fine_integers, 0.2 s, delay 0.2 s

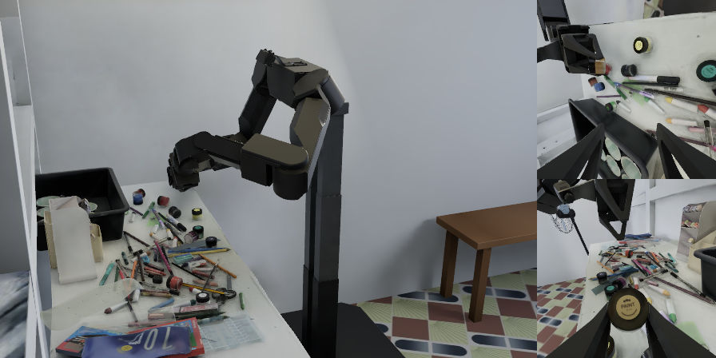R 498 10 114, 24 97 -1, 97 -24 -10, 32. L 528 157 176, 1 -69 -72, -5 72 -69, 51. Base. Camera 833 1853 806, -30 -89 -34, -95 32 0
49761,1047,11382,-14249,-10122,-13069,3205,52785,15724,17581,758,-29034,11646,5130,0,0,0

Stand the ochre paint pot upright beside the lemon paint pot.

48527,286,10677,-15793,-10064,-13004,2149,53920,19647,17117,1894,-29821,10899,5182,-18,28,-3
